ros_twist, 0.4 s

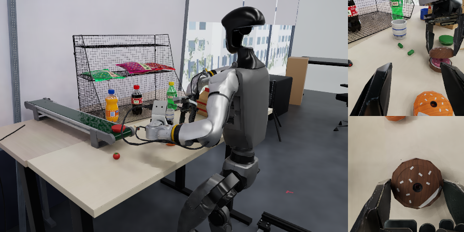R 230 18 42, -19 58 -80, 94 -12 -31, 51. L 230 161 99, 48 -87 -11, -87 -49 -1, 47. Camera -401 902 443, 59 -75 -32, -78 -62 1

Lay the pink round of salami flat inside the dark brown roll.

right_twist: {linear: {x: -0.003, y: 0.003, z: -0.004}, angular: {x: -0.18, y: -0.13, z: 0.00}}
right_gripper: {position: 0.010}
left_twist: {linear: {x: 0.001, y: 0.001, z: 0.002}, angular: {x: -0.01, y: 0.01, z: 0.00}}
left_gripper: {position: 0.048}
